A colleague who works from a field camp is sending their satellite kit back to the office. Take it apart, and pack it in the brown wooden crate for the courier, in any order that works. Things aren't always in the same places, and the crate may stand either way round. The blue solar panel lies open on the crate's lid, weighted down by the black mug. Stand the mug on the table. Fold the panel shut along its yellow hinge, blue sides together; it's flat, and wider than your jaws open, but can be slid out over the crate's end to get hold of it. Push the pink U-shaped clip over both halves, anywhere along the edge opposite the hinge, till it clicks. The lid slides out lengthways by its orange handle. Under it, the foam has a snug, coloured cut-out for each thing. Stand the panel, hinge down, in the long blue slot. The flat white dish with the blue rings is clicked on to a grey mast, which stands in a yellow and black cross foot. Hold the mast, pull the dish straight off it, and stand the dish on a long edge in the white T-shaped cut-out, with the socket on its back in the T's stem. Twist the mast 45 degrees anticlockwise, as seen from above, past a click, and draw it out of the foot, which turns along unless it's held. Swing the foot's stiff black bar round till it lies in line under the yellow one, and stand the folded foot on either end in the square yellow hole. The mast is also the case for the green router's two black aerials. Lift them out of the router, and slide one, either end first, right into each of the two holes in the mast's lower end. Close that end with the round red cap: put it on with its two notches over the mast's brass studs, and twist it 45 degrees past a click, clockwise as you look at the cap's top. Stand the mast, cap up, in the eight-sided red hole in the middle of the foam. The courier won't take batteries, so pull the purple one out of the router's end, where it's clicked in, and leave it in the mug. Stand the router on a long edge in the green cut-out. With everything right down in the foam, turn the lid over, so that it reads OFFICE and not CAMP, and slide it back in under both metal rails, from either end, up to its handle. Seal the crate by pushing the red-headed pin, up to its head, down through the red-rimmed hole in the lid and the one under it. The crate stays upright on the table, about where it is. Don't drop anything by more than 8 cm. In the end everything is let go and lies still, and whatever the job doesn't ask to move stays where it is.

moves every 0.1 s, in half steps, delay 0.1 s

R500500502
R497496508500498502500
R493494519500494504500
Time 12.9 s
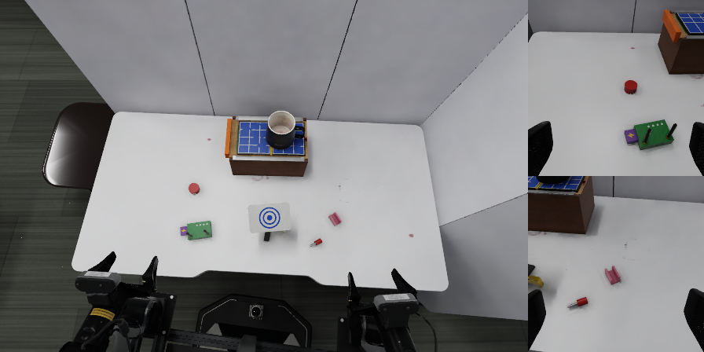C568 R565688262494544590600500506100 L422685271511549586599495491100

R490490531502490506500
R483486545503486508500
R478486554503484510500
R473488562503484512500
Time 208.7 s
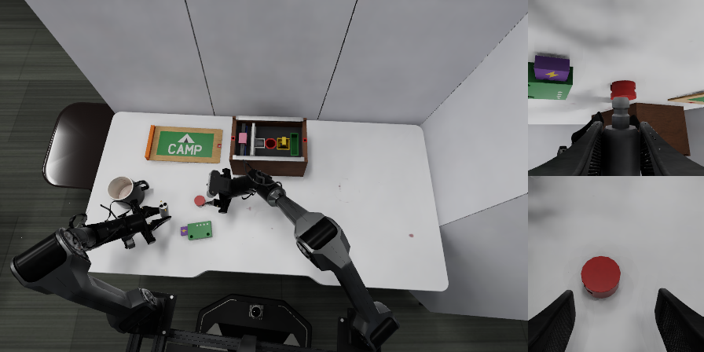C568 R453737327423564505504497600057 L424731309570557544449496586025

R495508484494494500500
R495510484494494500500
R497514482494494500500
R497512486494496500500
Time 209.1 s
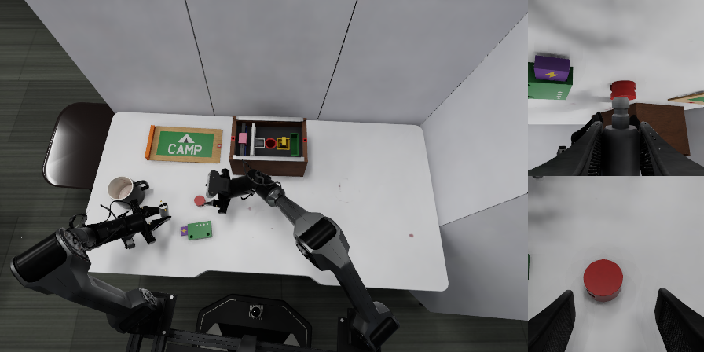C568 R452737326423564504503498600057 L424731309570557544449496586025

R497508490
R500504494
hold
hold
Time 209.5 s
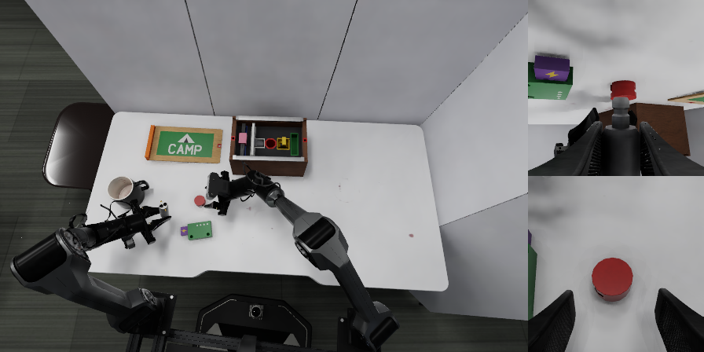C568 R452738325423563501501500600057 L424731309570557544449496586025

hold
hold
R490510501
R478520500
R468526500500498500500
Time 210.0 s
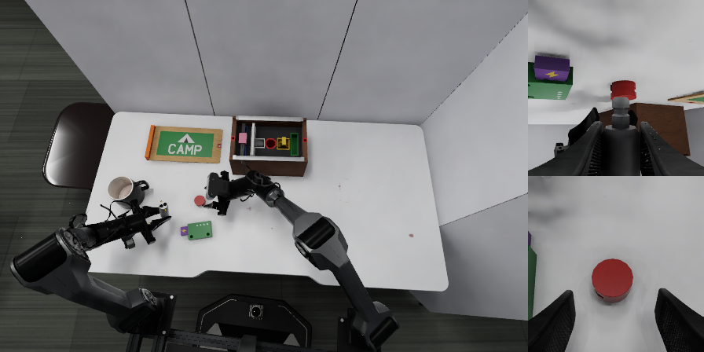C568 R451739325422563501501500600057 L424731309570557544449496586025

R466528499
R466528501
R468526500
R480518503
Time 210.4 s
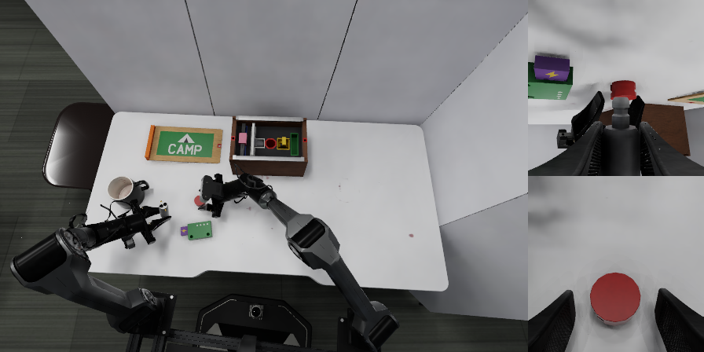C568 R445744324422563500499500600057 L424731309570557544449496586025

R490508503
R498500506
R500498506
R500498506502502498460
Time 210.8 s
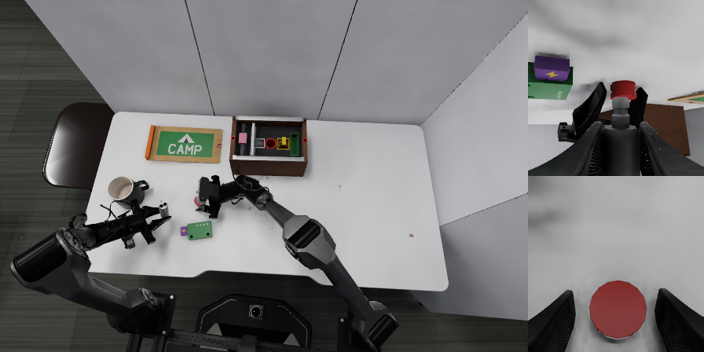C568 R443746324422563499499500600057 L424731309570557544449496586025

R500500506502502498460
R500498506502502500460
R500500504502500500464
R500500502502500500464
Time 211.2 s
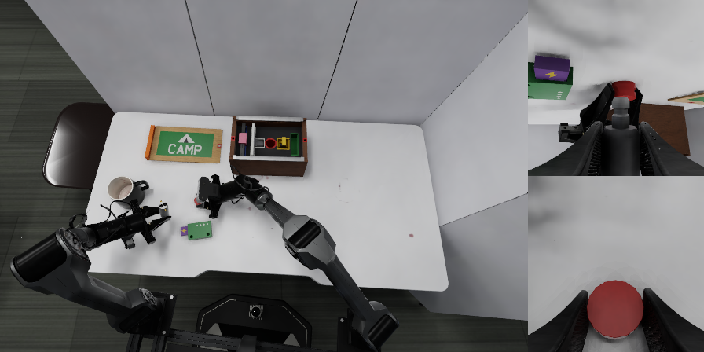C568 R443746324423564500499500600036 L424731309570557544449496586025

R500500502500500500464
hold
hold
hold
hold
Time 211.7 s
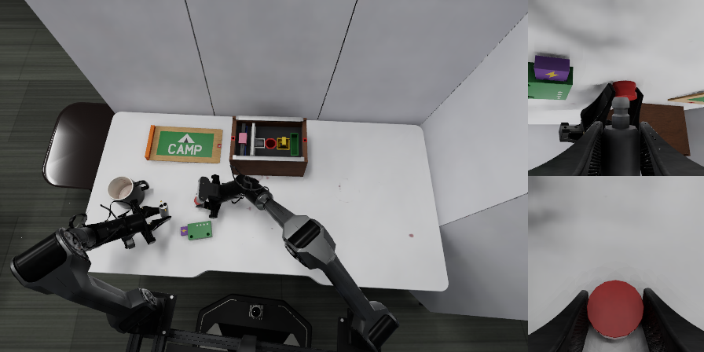C568 R443746324423564500499499600036 L424731309570557544449496586025

R502474500 L520476503517514513490
R502448502502502500490 L540454503534528526490
R523438506507508489490 L571460505539546533490
R541434509510516479490 L593476507535554536490
R567438515522526470490 L609498512529556540490
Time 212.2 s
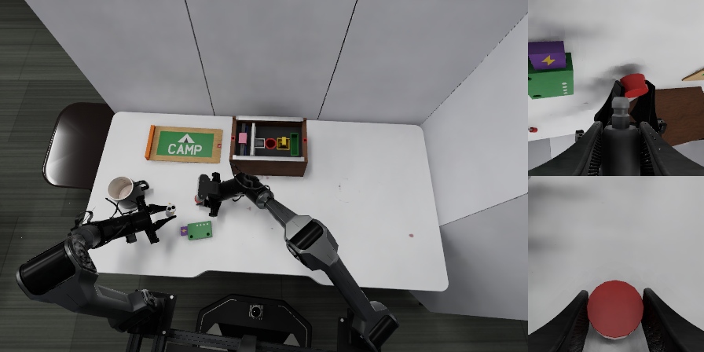C568 R445740325425566502501498600036 L431727309570559540467477591025

R586444522532536466490 L616510519527556544490
R594432519546540472490 L576506520520536531490
R593416515557540484490 L534498520513516515490
R568392493561530508490 L505492516508502505490
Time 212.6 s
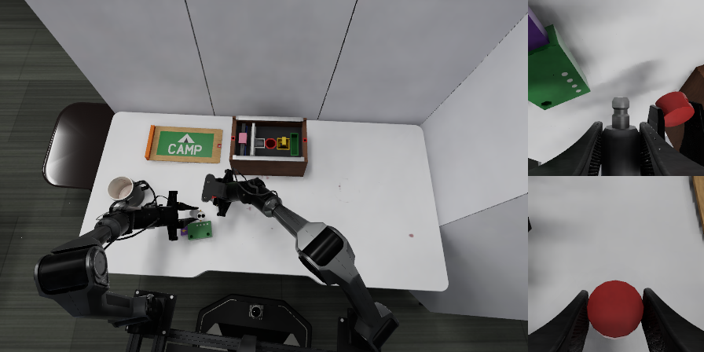C568 R462730327444576532520475595036 L448729309567569527500464593025

R540372471560518530490 L501490516506500502490
R520390470547506535490 L501490514506500502490
R501416464531496534490 L503490514
R493446462514490527490 L501492510
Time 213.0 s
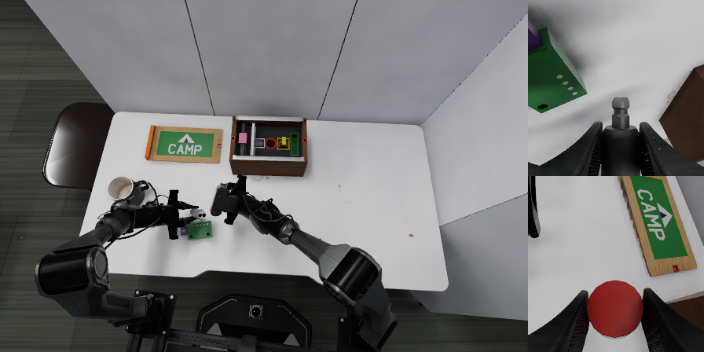C568 R467715323439559553530455584036 L447729310566570528501462593025

R487440429511476539490 L501494508
R483446401501466544490 L500498504
R482450387495460546490
R481470403489466537490
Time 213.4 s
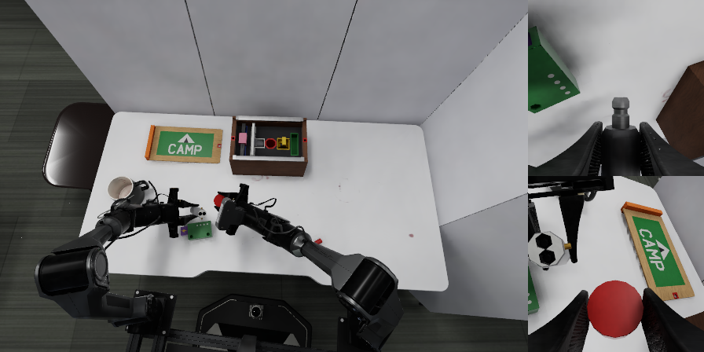C568 R466708312424544548528456585036 L448728311566569529501461592025

R482486421488470527490
R477496458491482517490
R471500484495490510490
R478502496498496506490
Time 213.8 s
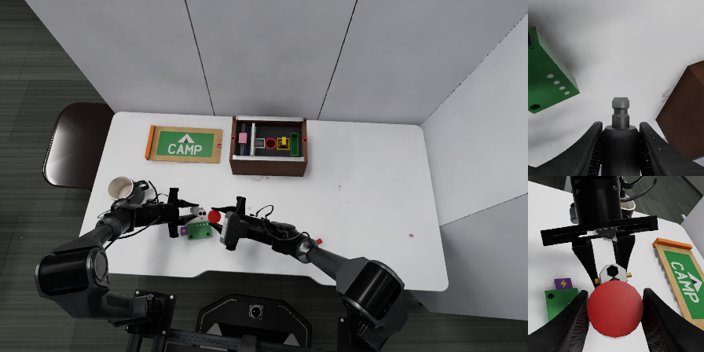C568 R463706301413536534521464591036 L448728311566569529501461592025

R486502499
R492498495
R494494496
R494492496
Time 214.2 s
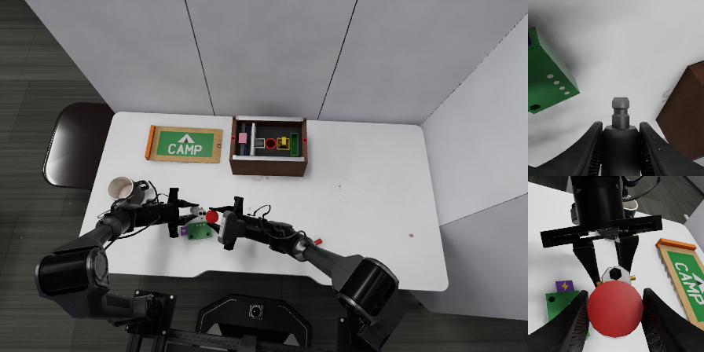C568 R461707301413536533521465591036 L448728311566569529501461592025

R494494496
R496494498
R498496498
hold
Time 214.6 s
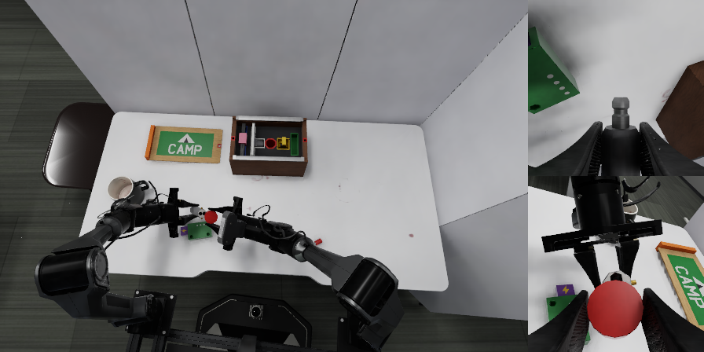C568 R461707301412535533521465592036 L448728311566569529501461592025

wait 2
R496496500
R490492501
R488490501
R492498501
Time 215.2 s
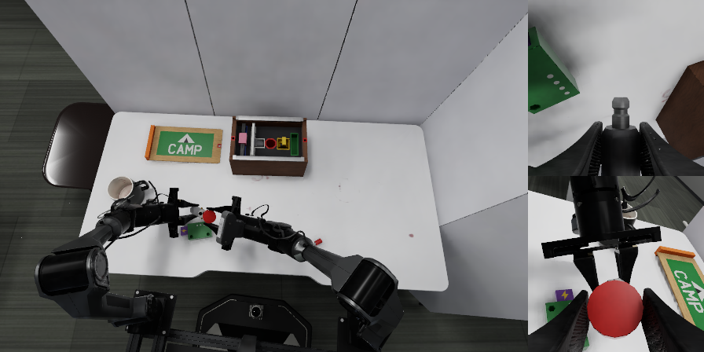C568 R459704301411532533520464591036 L448728311566569529501461592025

R494502500
R492504503498500494490
R490502503498502494490
R488502503497502492490
